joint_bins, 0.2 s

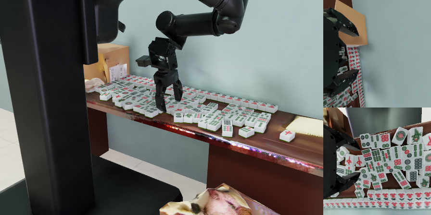R joints -56 -38 95 -120 -81 80 -46, 249 -138 22, 22 -3 -97, 96 -14 22, 56. L joints 20 15 18 -161 45 80 18, 380 227 269, 82 -11 -56, -13 -99 -1, 82. Camera -800 -779 534, 77 50 -39, 55 -84 0

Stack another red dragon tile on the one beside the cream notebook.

112 130 148 130 120 112 126 177 128 128 128 128 128 128 128 255
